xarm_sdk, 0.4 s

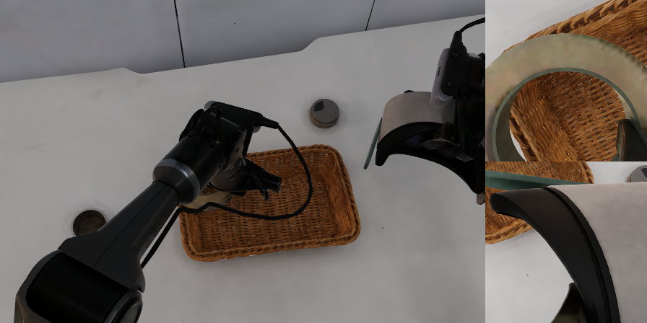R 377 -310 227, 29 37 -88, 86 -51 7, 70. L 386 1 126, 18 -11 -98, -47 -88 1, 18. Camera 8 62 926, 46 -10 -89, -21 -98 0
right.set_servo_cartesian([377.1, -309.6, 226.6, 175.7, -27.5, 61.4])
right.set_gripper_position(596)
left.set_servo_cartesian([386.4, 1.2, 126.1, 179.2, -12.0, -28.0])
left.set_gripper_position(152)

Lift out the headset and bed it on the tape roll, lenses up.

right.set_servo_cartesian([377.9, -316.0, 222.8, 175.2, -27.6, 61.3])
right.set_gripper_position(251)
left.set_servo_cartesian([366.2, -56.1, 111.5, 179.7, -11.8, -28.6])
left.set_gripper_position(0)
